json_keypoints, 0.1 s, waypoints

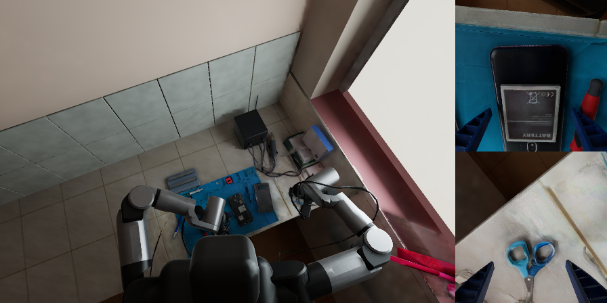R 338 -389 41, 0 0 -100, 31 95 0, 78. L 239 10 23, 0 0 -100, -43 90 0, 87. Camera 75 -42 1254, 39 -1 -92, -5 -100 -1
{"right": {"points": [338.0, -389.1, 160.5, 322.6, -435.6, 40.5, 352.6, -342.1, 40.6]}, "left": {"points": [239.4, 9.6, 142.9, 216.0, 58.0, 22.9, 262.1, -38.7, 22.8]}}

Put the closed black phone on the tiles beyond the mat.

{"right": {"points": [337.6, -388.9, 160.1, 322.4, -435.1, 40.1, 352.0, -342.5, 40.1]}, "left": {"points": [239.3, 11.7, 134.9, 216.3, 59.9, 14.8, 262.1, -36.6, 14.9]}}
